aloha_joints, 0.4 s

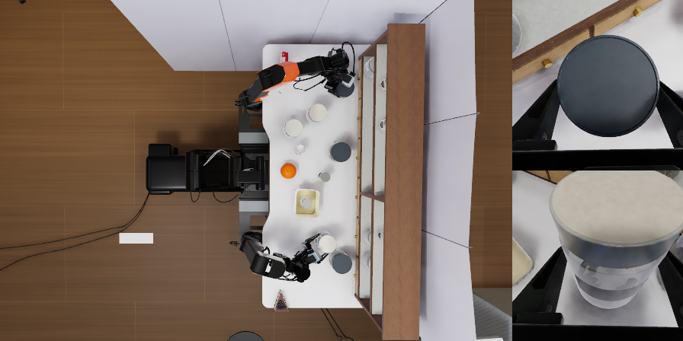R joints -20 100 -11 -63 52 -19, 326 -304 88, 79 55 -27, 57 -82 -1, 79. L joints 18 102 -74 28 -30 38, 387 369 120, 60 -35 -72, -50 -87 1, 84. Camera 10 55 2001, 1 -3 -100, 100 2 1
[0.317, 1.789, -1.299, 0.493, -0.529, 0.665, 0.90, -0.343, 1.748, -0.193, -1.105, 0.900, -0.330, 0.85]

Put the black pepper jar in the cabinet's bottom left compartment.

[0.253, 1.715, -1.204, 0.357, -0.378, 0.437, 0.76, -0.293, 1.702, -0.201, -1.107, 0.828, -0.277, 0.68]
